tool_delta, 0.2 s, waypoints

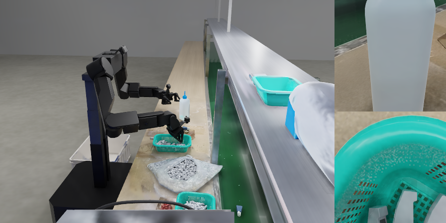R 73 748 1564, 35 92 19, 47 1 -88, 26. L 58 682 2085, 65 14 -74, -75 -1 -66, 96. Camera 788, 0 34 94, 100 0 0

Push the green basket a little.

R501500498500499501501 L500500500500501500499
